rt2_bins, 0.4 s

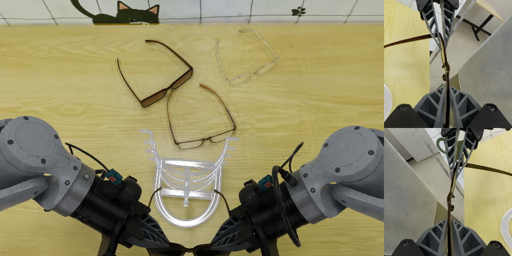R 128 -48 202, -36 77 -53, 87 7 -49, 4. L 128 38 200, -40 -74 -54, -86 10 50, 4. Camera 99 -10 849, 32 0 -95, 0 -100 0

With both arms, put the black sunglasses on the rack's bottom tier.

0 130 131 108 130 101 124 255 132 131 109 130 102 124 255
